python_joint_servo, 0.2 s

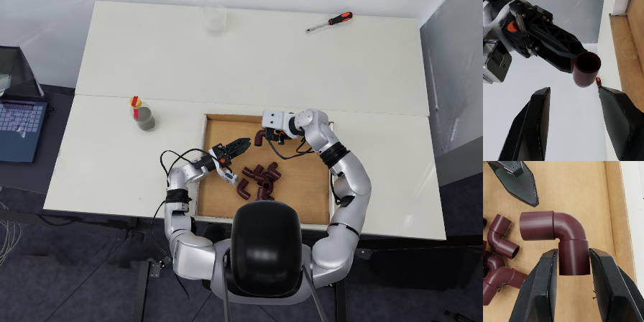R joints -77 -37 53 25 23 35 64, 361 -21 115, 11 58 -81, 99 -6 9, 22. L joints -26 23 5 21 84 -65 19, 327 42 114, 50 -86 10, 10 -5 -99, 38. Camera -24 53 1003, 32 0 -95, 5 -100 2
right.servo_j([-1.337, -0.643, 0.924, 0.432, 0.395, 0.612, 1.111])
right.gripper.move(0.022)
left.servo_j([-0.457, 0.406, 0.086, 0.368, 1.462, -1.140, 0.335])
left.gripper.move(0.038)

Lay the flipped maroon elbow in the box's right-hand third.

right.servo_j([-1.241, -0.725, 0.880, 0.467, 0.417, 0.659, 1.044])
right.gripper.move(0.010)
left.servo_j([-0.391, 0.511, 0.142, 0.328, 1.416, -1.179, 0.347])
